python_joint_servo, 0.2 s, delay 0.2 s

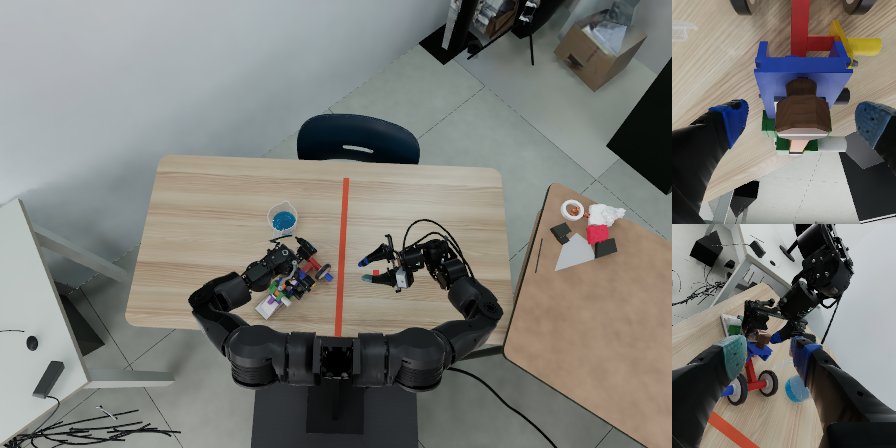R joints 42 50 -69 70 -21 20 81, 227 -66 252, -23 97 -7, 71 22 66, 32. L joints -42 -41 72 92 -55 7 74, 244 138 103, 1 0 -100, -69 -72 -1, 78. Camera -41 -6 1324, 35 1 -94, 2 -100 -1
right.servo_j([0.729, 0.879, -1.212, 1.229, -0.370, 0.352, 1.413])
right.gripper.move(0.032)
left.servo_j([-0.740, -0.721, 1.264, 1.601, -0.953, 0.117, 1.299])
left.gripper.move(0.078)

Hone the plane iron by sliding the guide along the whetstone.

right.gripper.move(0.033)
left.servo_j([-0.731, -0.716, 1.263, 1.589, -0.947, 0.110, 1.291])
left.gripper.move(0.079)
